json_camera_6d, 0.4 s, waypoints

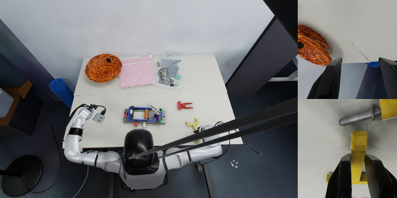R 329 219 1047, -9 24 97, -92 34 -17, 14. L -344 64 969, -10 -8 99, -58 81 0, 39. Camera 1046, -2 -49 -87
{"right": {"position": [0.329, 0.219, 1.047], "rotation": [0.374, 0.908, -0.191, -0.923, 0.344, -0.174], "gripper": 0.014}, "left": {"position": [-0.344, 0.064, 0.969], "rotation": [0.808, 0.575, 0.128, -0.580, 0.814, 0.003], "gripper": 0.039}}

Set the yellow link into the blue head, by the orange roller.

{"right": {"position": [0.302, 0.204, 1.013], "rotation": [0.322, 0.928, -0.188, -0.926, 0.268, -0.266], "gripper": 0.000}, "left": {"position": [-0.311, 0.080, 0.960], "rotation": [0.808, 0.588, 0.029, -0.584, 0.794, 0.169], "gripper": 0.040}}
